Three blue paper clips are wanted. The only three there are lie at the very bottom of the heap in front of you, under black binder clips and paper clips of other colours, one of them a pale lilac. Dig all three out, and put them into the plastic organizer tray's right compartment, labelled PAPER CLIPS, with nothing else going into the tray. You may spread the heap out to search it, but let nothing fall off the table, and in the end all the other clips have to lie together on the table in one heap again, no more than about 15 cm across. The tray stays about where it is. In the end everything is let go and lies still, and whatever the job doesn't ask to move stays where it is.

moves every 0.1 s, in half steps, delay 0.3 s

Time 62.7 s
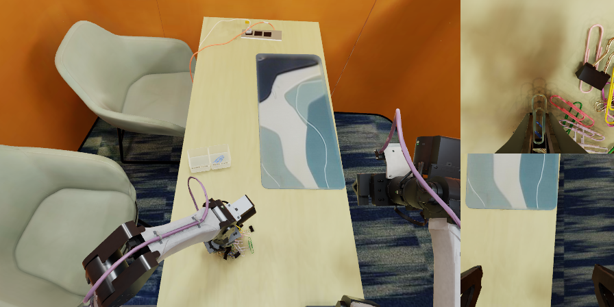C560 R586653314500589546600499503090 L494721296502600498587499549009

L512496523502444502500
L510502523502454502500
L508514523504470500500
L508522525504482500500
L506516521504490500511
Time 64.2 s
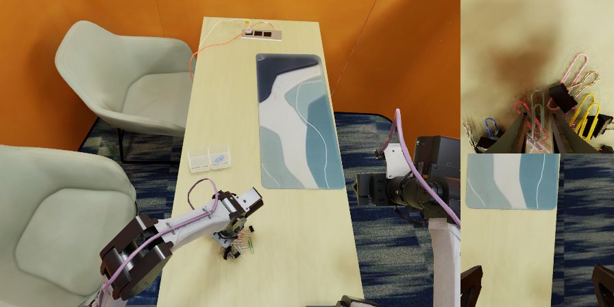C560 R586653314500589546600499503090 L499722301502600499560500580019

L446418451502492498500
L442452447500492502507
L450478452498492504507
L476512472498494502506
L495534490
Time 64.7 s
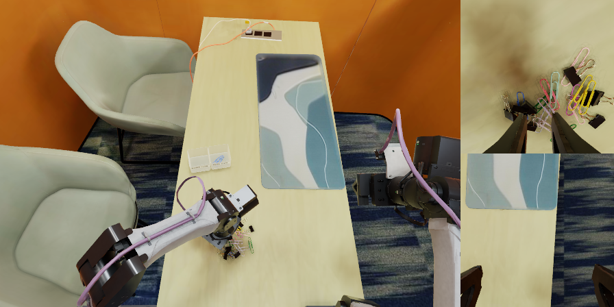C560 R586653314500589546600499503090 L494709297503600500557498582020

L514540503
L521544510
L517534507
L510520503
L506506500
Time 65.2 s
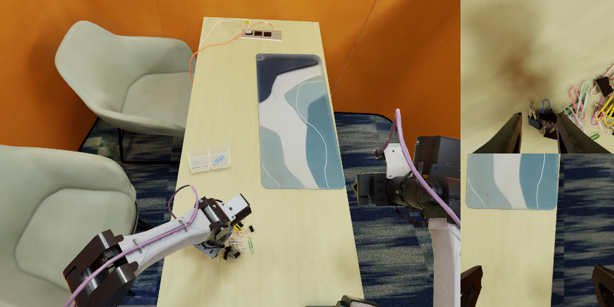C560 R586653314500589546600499503090 L490713292501600498555501584027

L504502498
L500502496
L498502496
L498502496
L498502496
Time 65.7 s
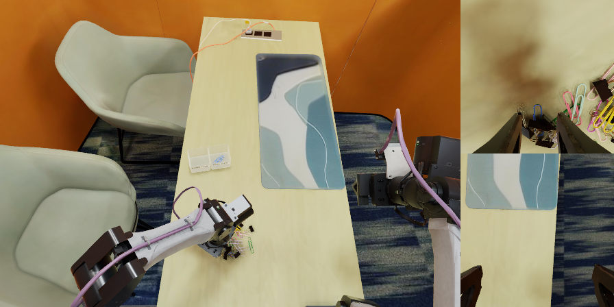C560 R586653314500589546600499503090 L492716294502600499555499584027

L498502496
L498502498
L496502498
L496502498
L496502496
L504508502
L511516507502500500500
L510528505500500500492
L508534503500500502492
L504530502500500500495
L500530500
L496528498
L496526498500500502500
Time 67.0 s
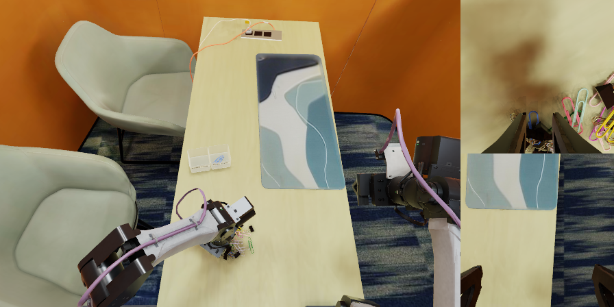C560 R586653314500589546600499503090 L493720294502600499555500584020

L505512492
L513500489
L521498484
L526496480500500500500
L519496488
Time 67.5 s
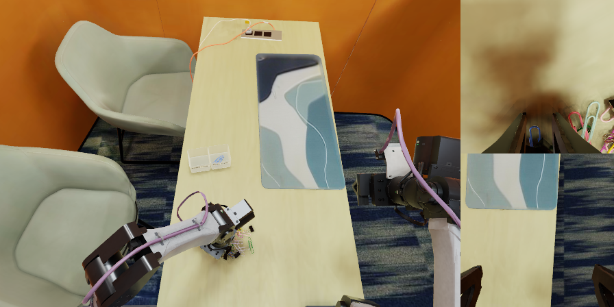C560 R586653314500589546600499503090 L493724293501600500554500584020

L510496495
L502500502
L496502504
L496502504
L496502504
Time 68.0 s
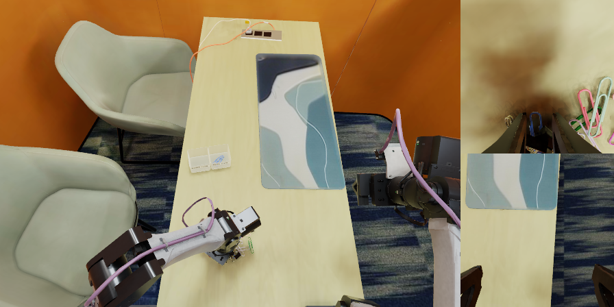C560 R586653314500589546600499503090 L496724290501600500556499583020

L496502502
L496502504
L496502504
L496502502
L496502504
L496502504
L496502502
L496502502
L496502502
L496502504
L496502504
L496494502500500498500
L496486502502500494500
L492502499500500498500
L488516497498500504500
L490514497498500504487
L490514497498500504487
L490514499498500504494
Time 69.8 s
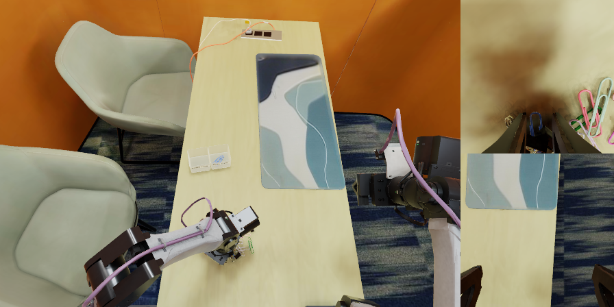C560 R586653314500589546600499503090 L496724290503600500555499584020

L490514499
L490514499
L490514499
L488500501
L484486505
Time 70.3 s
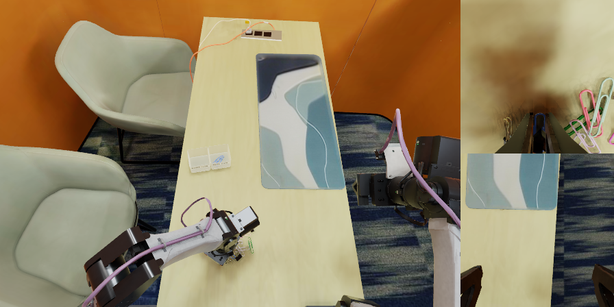C560 R586653314500589546600499503090 L496724290503600499555499584009

L467482513
L448480524
L442466527
L444454523
L466424519506508498500
L481402516508508495500
L490432505506508498500
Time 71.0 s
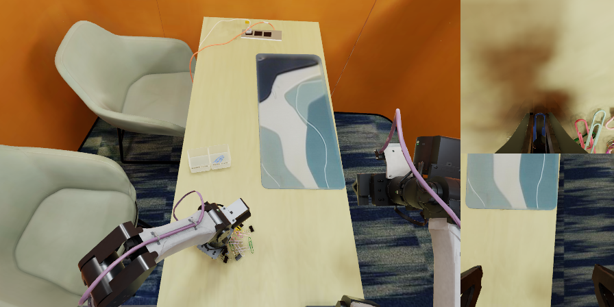C560 R586653314500589546600499503090 L489723294501600497552501585009

L494468500502504502500
L492494495
L492498495
L492496495
L492496495
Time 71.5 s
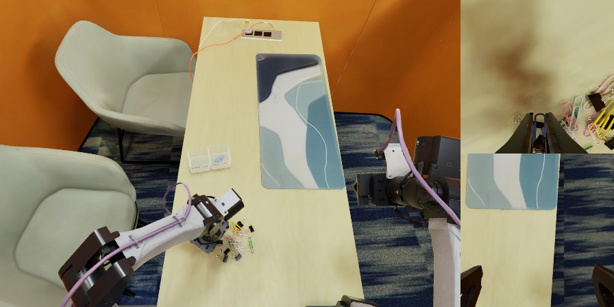C560 R586653314500589546600499503090 L487714296504600499554499584009

L492496495
L492496495
L494496498
L494496498
L496496500
L498496502
L500496502
hold
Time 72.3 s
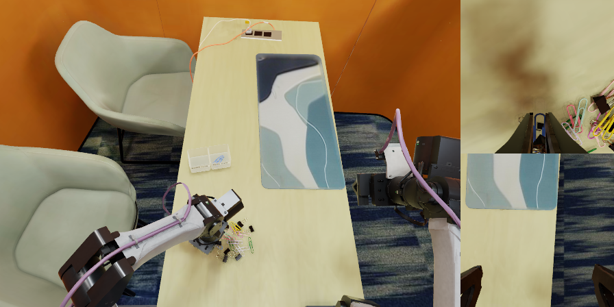C560 R586653314500589546600499503090 L486714295502600498554500584009

L500496502
L500496504
L500496504
L500496504
L502496502
L502496502
L507496509511510509500
L515496513522516520500
L521494518530522527500
L522494524536524531500
L516492529537522533500
L511490533539520533500
L511488533539520533500
